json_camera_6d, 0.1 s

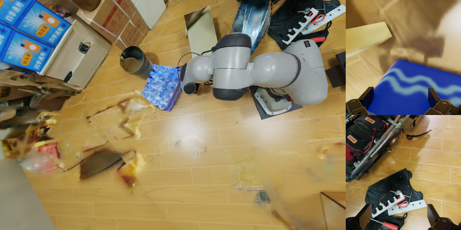R 892 -665 419, 7 -44 90, 93 -29 -21, 88. L 91 -286 1134, -1 -37 93, -26 90 35, 88. Camera 1209, -27 -3 -96
{"right": {"position": [0.892, -0.665, 0.419], "rotation": [-0.358, -0.848, -0.391, 0.931, -0.294, -0.214], "gripper": 0.088}, "left": {"position": [0.091, -0.286, 1.134], "rotation": [0.965, 0.239, 0.103, -0.261, 0.898, 0.355], "gripper": 0.088}}

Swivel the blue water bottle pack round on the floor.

{"right": {"position": [0.892, -0.665, 0.419], "rotation": [-0.358, -0.848, -0.391, 0.931, -0.294, -0.214], "gripper": 0.088}, "left": {"position": [0.071, -0.312, 1.137], "rotation": [0.976, 0.181, 0.123, -0.213, 0.912, 0.351], "gripper": 0.088}}
